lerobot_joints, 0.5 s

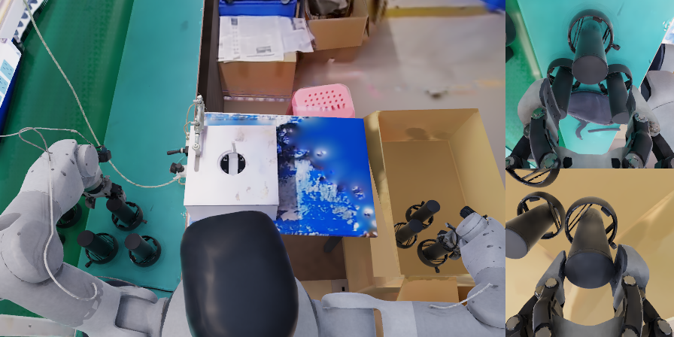R joints 96 -24 -139 -83 42 15 44, 253 -676 6, 12 -12 -98, -70 -71 0, 52. L joints 105 65 -75 -107 -66 -6 -56, 339 400 218, 0 0 -100, 8 -100 0, 82. Camera -37 -38 1181, 44 1 -90, 0 -100 -1
{"right_j1.pos": 95.9, "right_j2.pos": -24.0, "right_j3.pos": -139.3, "right_j4.pos": -83.3, "right_j5.pos": 42.2, "right_j6.pos": 14.6, "right_j7.pos": 43.8, "right_grip.pos": 41, "left_j1.pos": 104.5, "left_j2.pos": 65.5, "left_j3.pos": -75.5, "left_j4.pos": -107.0, "left_j5.pos": -66.5, "left_j6.pos": -5.9, "left_j7.pos": -56.1, "left_grip.pos": 65}

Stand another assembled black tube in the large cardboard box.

{"right_j1.pos": 93.8, "right_j2.pos": -17.8, "right_j3.pos": -139.1, "right_j4.pos": -80.1, "right_j5.pos": 39.9, "right_j6.pos": 14.6, "right_j7.pos": 40.7, "right_grip.pos": 25, "left_j1.pos": 109.3, "left_j2.pos": 64.0, "left_j3.pos": -75.8, "left_j4.pos": -108.2, "left_j5.pos": -65.1, "left_j6.pos": -4.8, "left_j7.pos": -50.2, "left_grip.pos": 65}
